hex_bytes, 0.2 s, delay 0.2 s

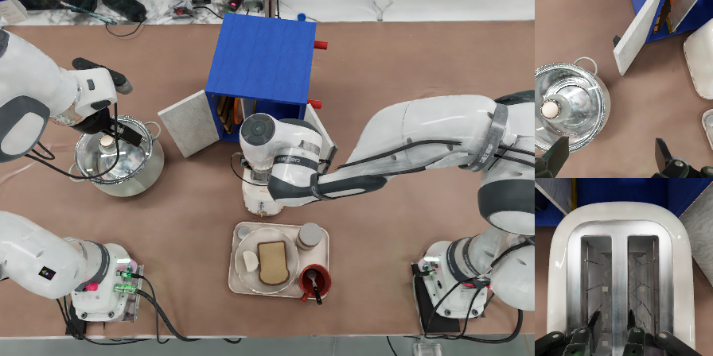R -11 906 362, 3 99 14, 99 -2 -13, 28. L -342 665 351, 7 98 16, 92 0 -40, 85. Camera 1036, 0 94 35, 100 0 0

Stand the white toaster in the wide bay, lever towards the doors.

7FB8047F480692E80DAF0800800800800800800000
